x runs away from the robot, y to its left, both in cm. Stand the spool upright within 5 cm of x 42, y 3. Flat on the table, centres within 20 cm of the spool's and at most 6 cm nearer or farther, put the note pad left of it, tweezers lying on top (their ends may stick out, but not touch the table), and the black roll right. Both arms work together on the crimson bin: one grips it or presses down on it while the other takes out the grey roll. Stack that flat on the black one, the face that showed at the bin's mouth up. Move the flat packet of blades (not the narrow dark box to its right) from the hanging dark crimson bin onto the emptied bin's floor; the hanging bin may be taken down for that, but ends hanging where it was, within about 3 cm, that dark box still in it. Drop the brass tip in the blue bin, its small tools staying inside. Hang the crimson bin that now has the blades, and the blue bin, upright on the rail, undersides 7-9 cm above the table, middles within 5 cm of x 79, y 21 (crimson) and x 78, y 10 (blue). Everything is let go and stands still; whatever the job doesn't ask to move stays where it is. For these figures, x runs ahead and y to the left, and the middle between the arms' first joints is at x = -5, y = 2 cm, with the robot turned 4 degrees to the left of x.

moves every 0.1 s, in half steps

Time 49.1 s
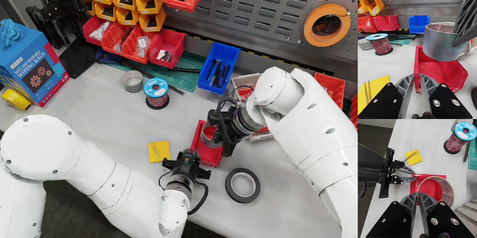C559 R524660320464593509525500597003e561579236 L508679324525550583596500471016e436587286

R546498424499526497498 L498476490500500500518
R553498410497532497498 L496452479
R558496399497534497498 L491428490e474444480
R558496397497534497498 L489420504e460438476
R553510403499532497498 L485422555505504498500
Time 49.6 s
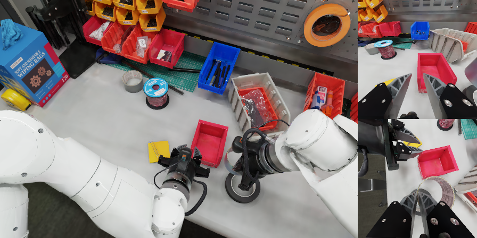C559 R538660298471594517553500585003e576575213 L506666323526551582595500470026e430579283

R549524412499530497498 L483434593505504498500
R528554442499518497498 L470446618503500497500
R509574475500506500498 L470448622503500497500
R499572488e504514511 L469456626505500498500
R499560493e500506515 L470460629505502498500e442528503
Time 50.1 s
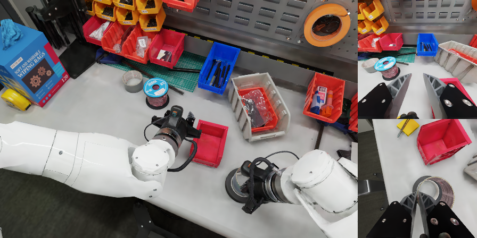C559 R543673289474594521562500578002e583580202 L501655350530548582594500466026e412578281

R502540496 L465474629e451538507
R500530496 L465484629502500496500
R499516497 L470488629503502497500
R499508497 L462490632
L463494630504500500500
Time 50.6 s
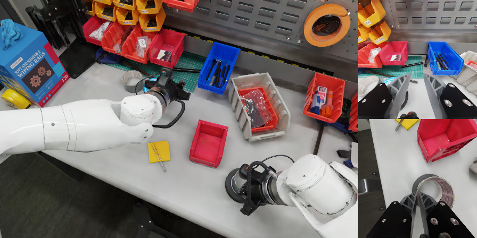C559 R543677288474595520562500578002e583581203 L495652378533546582593499463026e407584283

L465494629e509544519
Re494488504 L465496614502500501500e514546519
Re492488503 L472494599501500498500
L479492578
L480494561504498500500
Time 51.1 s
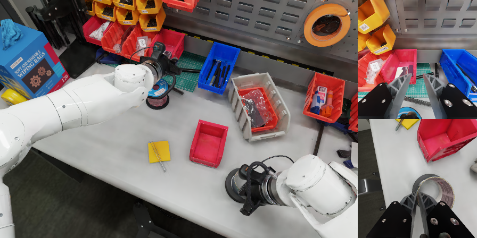C559 R543678288474595520562500578002e582579204 L489651404535545582592500461026e412593287

L487496534
L492500514
L498498504
L498498504
L499498502
